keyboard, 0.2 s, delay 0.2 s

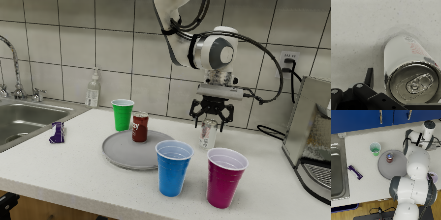R 182 262 653, -1 100 0, -98 -1 19, 88. Camera 333, 3 30 96, 100 -9 0

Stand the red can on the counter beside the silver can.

> a35 r31 s1 x1
